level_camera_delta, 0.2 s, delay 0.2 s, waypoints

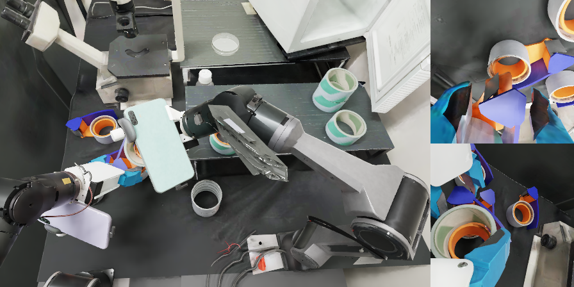R -138 519 260, -68 72 14, -37 -50 79, 95. L -198 591 230, 13 87 48, -96 -2 29, 57. Camera 714, 6 88 47, 100 -7 0

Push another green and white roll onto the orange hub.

R500504508486517502467 L501501498499501500467
